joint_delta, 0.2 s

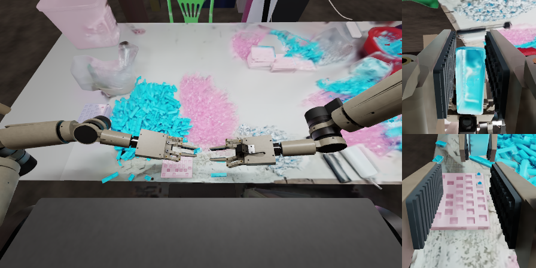R joints 19 85 104 104 -86 -52 -10, 302 -41 183, 4 91 -41, 100 -3 3, 29. L joints 10 59 5 -105 68 -21 52, 315 35 166, -4 -90 -42, 100 -7 5, 17. Base. Head 0 66. Camera 172 1 640, 41 1 -91, 0 -100 -1

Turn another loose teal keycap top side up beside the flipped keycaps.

R445484511470456435498502 L642486408511427500665498 B500500500
